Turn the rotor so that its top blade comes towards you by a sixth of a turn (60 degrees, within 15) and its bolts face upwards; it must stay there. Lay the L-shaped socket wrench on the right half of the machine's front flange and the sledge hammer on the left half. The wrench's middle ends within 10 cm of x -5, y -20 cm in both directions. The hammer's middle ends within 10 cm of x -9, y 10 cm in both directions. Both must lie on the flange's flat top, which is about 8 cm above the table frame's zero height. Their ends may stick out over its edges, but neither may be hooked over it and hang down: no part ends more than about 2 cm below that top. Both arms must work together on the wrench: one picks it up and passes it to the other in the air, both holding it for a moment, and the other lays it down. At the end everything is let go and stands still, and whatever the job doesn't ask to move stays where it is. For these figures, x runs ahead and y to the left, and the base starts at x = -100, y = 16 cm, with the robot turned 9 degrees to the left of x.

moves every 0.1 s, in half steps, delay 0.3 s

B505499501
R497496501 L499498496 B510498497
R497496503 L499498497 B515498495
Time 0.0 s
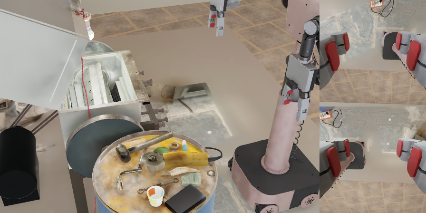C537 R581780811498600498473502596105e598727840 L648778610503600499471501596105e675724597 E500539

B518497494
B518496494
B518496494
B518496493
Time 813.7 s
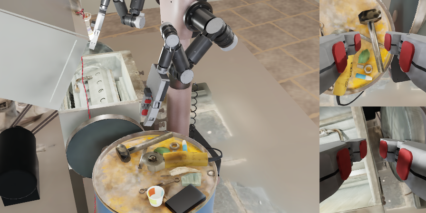C537 R388808813465594495499505600033e445766824 L479791610472596493475500597057e524747636 E490560

B498506479
B498506479
B498506479
B498506479
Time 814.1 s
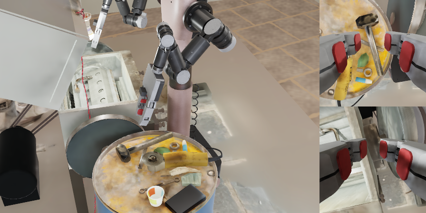C537 R391808817465594497503505600033e449766826 L474791610472596494479500598057e520747635 E490560

B498506479
B498506479
B498506479
B498506479
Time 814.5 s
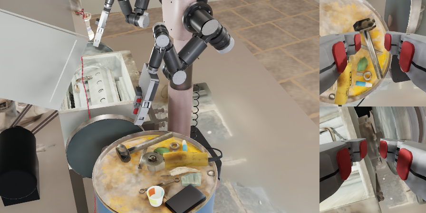C537 R394808821465594498507505600033e452766828 L469791611472596495483500598057e515747634 E490560

B498506479
B498506479
B498506480
B498506479
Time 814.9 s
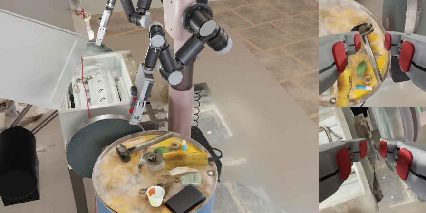C537 R396808825465594499511505599033e455766829 L464791613471596496486500599057e512747634 E490560

B498506479
B498505479
B498505479
B498505479
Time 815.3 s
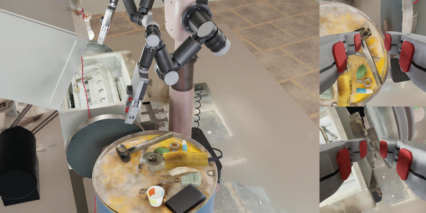C537 R400808829465594501515505599033e459766831 L459791614471596497490500600057e507747633 E490560

B497506479
B497506479
B497506479
B498506479
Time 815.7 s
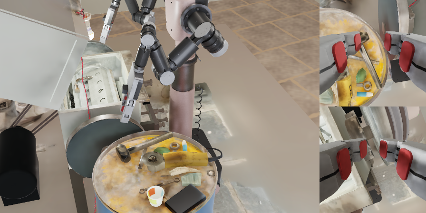C537 R404808833465594502519505598033e463766833 L454791616471596498494500600057e503747633 E490560

B498506479
B498506479
B498506479
B498506479
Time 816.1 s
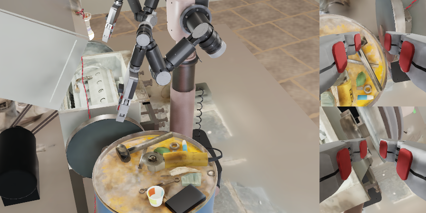C537 R408808837465594503523505597033e466766834 L449791618471596500498500600057e498747633 E490560

B498506479
B498506479
B497505479
B497505479
